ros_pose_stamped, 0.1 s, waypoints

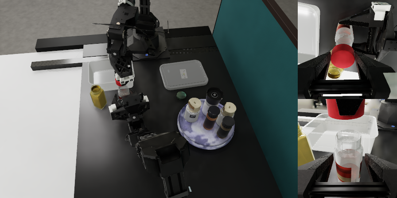R -127 117 60, -21 97 -11, 98 22 1, 58. L -126 118 154, -1 1 -100, 23 -97 -1, 42. Camera -98 -466 815, 7 59 -81, 99 -12 0
right_pose: {position: {x: -0.1266, y: 0.1173, z: 0.0603}, orientation: {x: -0.465, y: -0.583, z: -0.419, w: 0.518}}
right_gripper: {position: 0.0582}
left_pose: {position: {x: -0.1263, y: 0.1179, z: 0.1543}, orientation: {x: -0.994, y: -0.113, z: 0.004, w: 0.004}}
left_gripper: {position: 0.0416}

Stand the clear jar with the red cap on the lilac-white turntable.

right_pose: {position: {x: -0.1271, y: 0.1230, z: 0.0529}, orientation: {x: -0.469, y: -0.585, z: -0.416, w: 0.514}}
right_gripper: {position: 0.0586}
left_pose: {position: {x: -0.1260, y: 0.1199, z: 0.1523}, orientation: {x: -0.994, y: -0.112, z: 0.004, w: 0.003}}
left_gripper: {position: 0.0000}
